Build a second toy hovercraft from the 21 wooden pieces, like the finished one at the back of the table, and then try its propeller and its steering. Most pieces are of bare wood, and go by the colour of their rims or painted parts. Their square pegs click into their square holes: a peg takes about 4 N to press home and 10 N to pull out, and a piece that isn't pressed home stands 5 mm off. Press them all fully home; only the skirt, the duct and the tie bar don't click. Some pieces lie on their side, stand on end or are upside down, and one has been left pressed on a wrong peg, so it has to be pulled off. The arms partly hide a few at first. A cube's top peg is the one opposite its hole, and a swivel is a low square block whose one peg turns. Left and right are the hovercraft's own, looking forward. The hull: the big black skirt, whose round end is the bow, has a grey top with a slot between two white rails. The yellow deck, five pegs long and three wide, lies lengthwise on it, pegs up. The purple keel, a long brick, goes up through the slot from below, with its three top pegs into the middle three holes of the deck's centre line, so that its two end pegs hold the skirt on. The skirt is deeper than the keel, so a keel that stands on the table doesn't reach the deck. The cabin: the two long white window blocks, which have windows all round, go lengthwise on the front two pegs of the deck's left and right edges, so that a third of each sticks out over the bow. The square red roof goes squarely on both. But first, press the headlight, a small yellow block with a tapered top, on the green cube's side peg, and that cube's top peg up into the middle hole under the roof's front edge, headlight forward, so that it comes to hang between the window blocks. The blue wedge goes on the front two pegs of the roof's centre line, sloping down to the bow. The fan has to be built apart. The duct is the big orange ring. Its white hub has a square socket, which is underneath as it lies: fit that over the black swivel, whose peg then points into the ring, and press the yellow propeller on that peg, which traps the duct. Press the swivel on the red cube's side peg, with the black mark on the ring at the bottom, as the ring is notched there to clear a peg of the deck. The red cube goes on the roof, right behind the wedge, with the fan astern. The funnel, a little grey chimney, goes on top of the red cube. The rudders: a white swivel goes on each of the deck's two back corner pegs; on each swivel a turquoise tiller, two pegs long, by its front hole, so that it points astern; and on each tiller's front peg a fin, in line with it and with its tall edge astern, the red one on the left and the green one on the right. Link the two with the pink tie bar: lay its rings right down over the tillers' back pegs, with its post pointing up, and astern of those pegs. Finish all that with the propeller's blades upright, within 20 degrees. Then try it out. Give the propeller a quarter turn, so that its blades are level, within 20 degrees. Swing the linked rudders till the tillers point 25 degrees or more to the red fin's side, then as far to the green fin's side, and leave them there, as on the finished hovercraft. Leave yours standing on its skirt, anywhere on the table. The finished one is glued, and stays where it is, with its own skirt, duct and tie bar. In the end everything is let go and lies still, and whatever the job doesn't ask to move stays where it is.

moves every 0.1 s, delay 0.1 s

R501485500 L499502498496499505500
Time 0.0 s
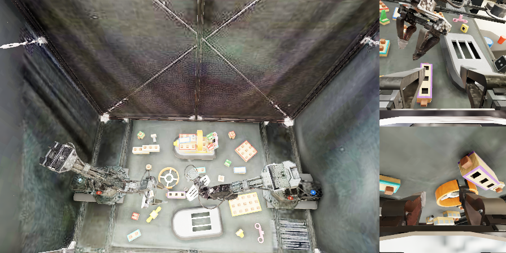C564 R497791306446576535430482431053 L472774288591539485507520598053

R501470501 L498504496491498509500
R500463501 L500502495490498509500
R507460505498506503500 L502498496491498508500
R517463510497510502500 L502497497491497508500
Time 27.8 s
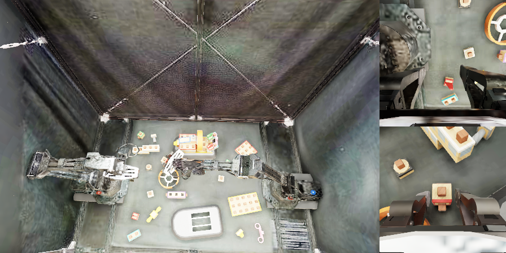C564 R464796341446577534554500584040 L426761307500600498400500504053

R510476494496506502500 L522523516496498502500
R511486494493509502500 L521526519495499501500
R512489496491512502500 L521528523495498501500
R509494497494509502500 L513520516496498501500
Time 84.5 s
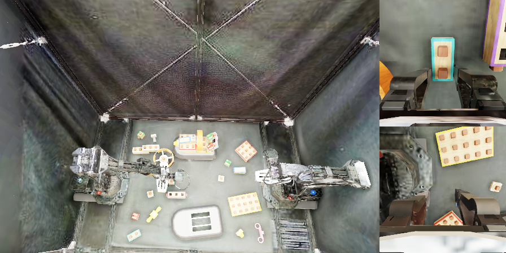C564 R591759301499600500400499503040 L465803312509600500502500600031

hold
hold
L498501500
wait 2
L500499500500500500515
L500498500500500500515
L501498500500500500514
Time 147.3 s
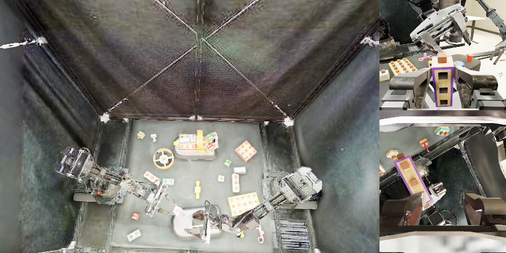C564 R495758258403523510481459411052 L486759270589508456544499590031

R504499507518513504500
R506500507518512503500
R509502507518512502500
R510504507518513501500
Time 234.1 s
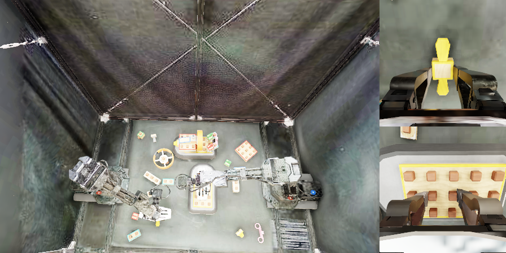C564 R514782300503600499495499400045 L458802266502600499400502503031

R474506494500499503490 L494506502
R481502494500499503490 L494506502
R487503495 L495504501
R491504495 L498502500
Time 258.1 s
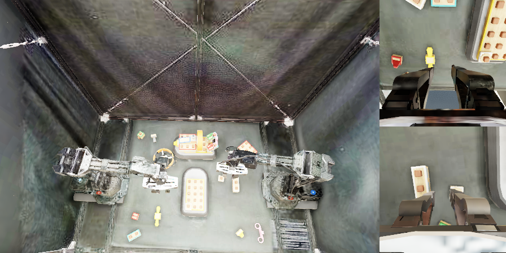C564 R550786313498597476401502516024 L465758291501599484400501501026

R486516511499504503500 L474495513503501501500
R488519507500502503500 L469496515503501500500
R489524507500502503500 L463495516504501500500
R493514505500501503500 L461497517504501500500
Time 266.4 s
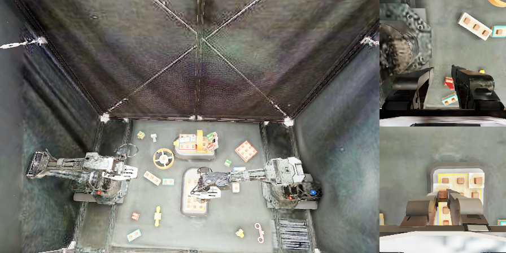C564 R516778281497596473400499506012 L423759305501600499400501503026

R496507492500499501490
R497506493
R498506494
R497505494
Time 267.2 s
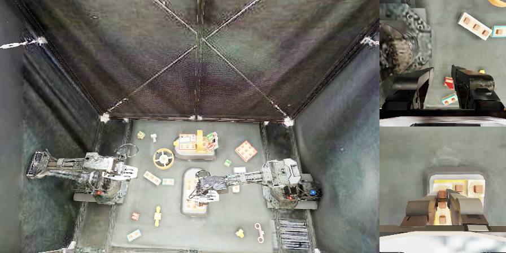C564 R514782278497596474400499505012 L423759305501600499400501503026

R500499497
R501499497
R501498497
R500498498
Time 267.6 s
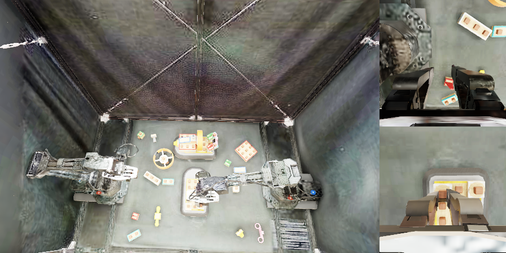C564 R514782278497596474400498505012 L423759305501600499400501503026

R501499498
R501498498
hold
R501499499
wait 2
R501500499
R501502499
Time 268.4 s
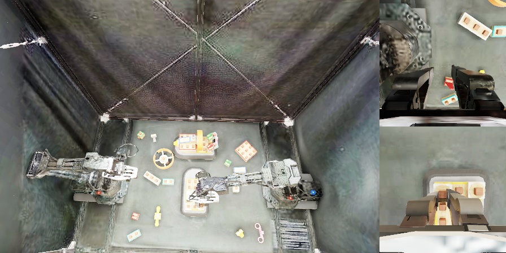C564 R514783277497596474400498505012 L423759305501600499400501503026

R501502499500499499490
R501503500
R501504501
R500505501
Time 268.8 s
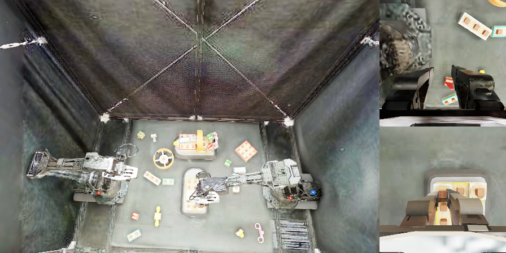C564 R515783277497596474400499505012 L423759305501600499400501503026

R500506501
R500505501
R501505501
R500504501
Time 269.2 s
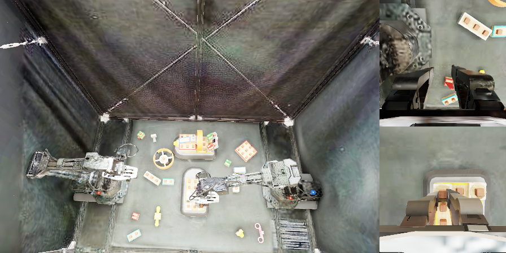C564 R515783277497596474400499505012 L423759305501600499400501503026

R500503501
hold
hold
hold
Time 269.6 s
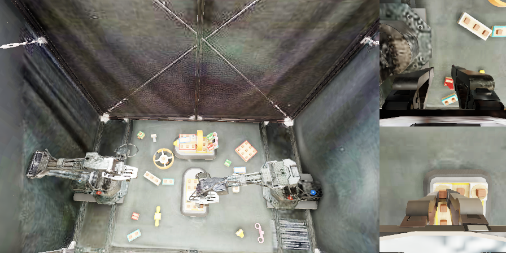C564 R515784277498596473400499505012 L423759305501600499400501503026

R500502500500500499490
R500502501
R501504500
R501504501
R501504501
R501504500
R500503501
R501504500
R501504501
R501504500
R501504501
R501504501
R501503501
R499503501
R499503501
R499503501
R499503502
R498503503
R498503503
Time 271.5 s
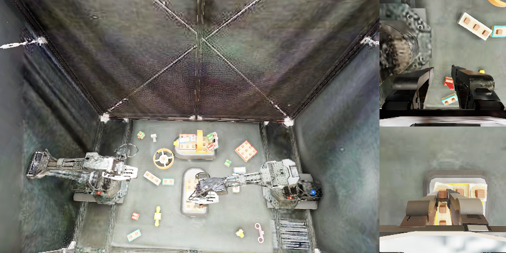C564 R514784277498596473400499505012 L423759305501600499400501503026

R499502503
R499503503
R499503503
R499503503
R499503503
R499503503
R499503503
R499503503
R499503503
R499503503
R499502503
R499503503
R499503503
R499499503
R498495503500501501490
R498493503
R497493503
R498493503
R497493502
R497493502
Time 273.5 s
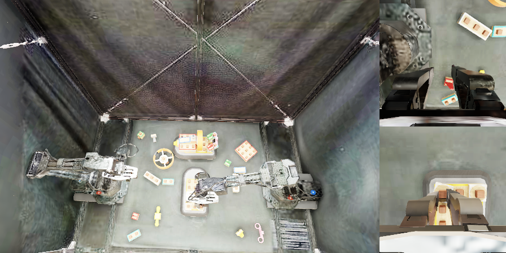C564 R514784277499596473400500505012 L423759305501600499400501503026

R497494503
R497494502
R497493502
R498495502
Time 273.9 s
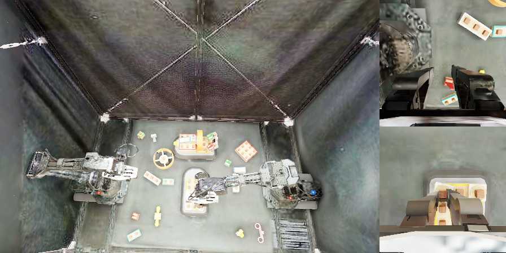C564 R514783277499596473400500505012 L423759305501600499400501503026

R499496501
R499497500
hold
hold
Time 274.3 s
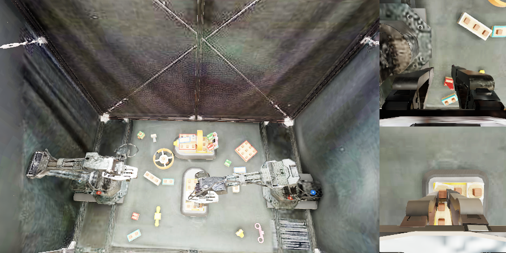C564 R514782277498596473400499505012 L423759305501600499400501503026

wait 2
R501501500500497500490
R501501500500495500490
R500501499500495501490
R500502499500495500490
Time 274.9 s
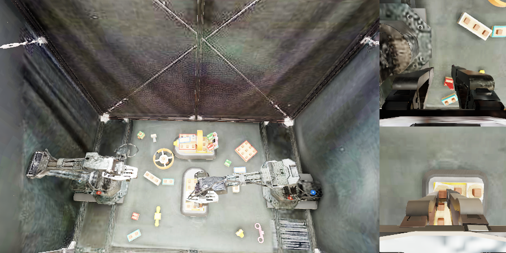C564 R514782277498596473400499502012 L423759305501600499400501503026

R500502500500494500490
R501503500500491500490
R502505500500490499490
R502506500500490499490
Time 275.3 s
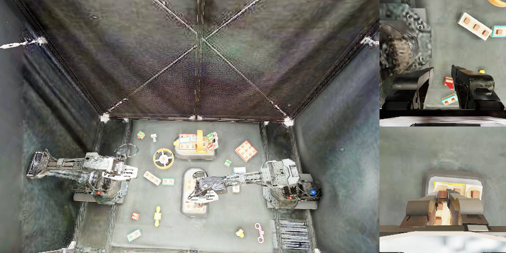C564 R514781277499596473400497493012 L423759305501600499400501503026

R501507500500494498490
R501507500500497498490
R501507500
R501507500
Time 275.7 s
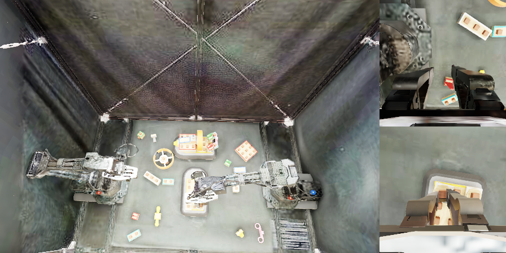C564 R514781277501596473401497488012 L423759305501600499400501503026

R501507500
R500507500
R501506499
R500503500
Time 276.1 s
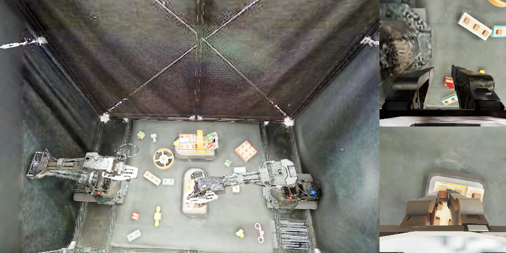C564 R514782277502596473401498488012 L423759305501600499400501503026

hold
hold
hold
hold
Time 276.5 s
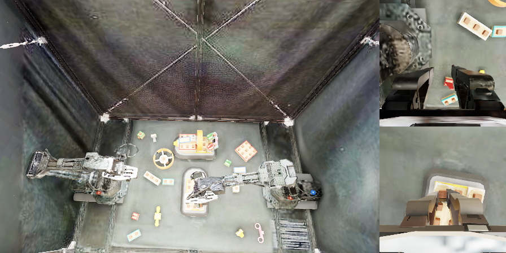C564 R514783277502596473401499487012 L423759305501600499400501503026

hold
R501501500501498500490
R501501500501495500490
R501500499500495500490
R500500498500496500490
hold
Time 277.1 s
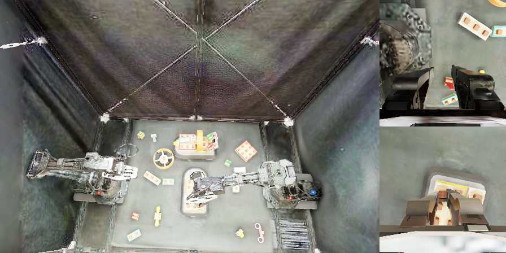C564 R514783278503596473401498483012 L423759305501600499400501503026

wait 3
R501499498
R501500497
R501500496
R501499497
R501500497
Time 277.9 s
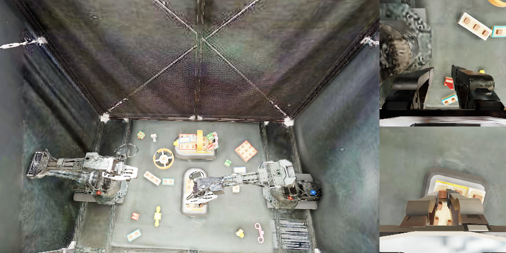C564 R514783277503596474402499482012 L423759305501600499400501503026

R501500498
R501500498
hold
hold
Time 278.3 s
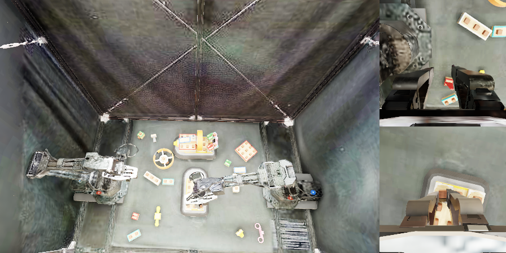C564 R514783277504596474402499482012 L423759305501600499400501503026

hold
hold
hold
hold
R501500501
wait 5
R500500501
R500501501
R501502501500500499490
R500503501
R500504501
R500506501500500499490
R500506501
R500505500
R500505500
R501506501
R500506501
R500506501
R500505501
R500503501
R500503501
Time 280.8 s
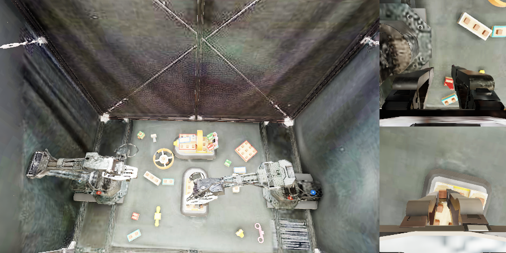C564 R514784277504596474402499482012 L423759305501600499400501503026

R500503500
R500502500
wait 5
R500501500
R500503500
R501506500
R501509500
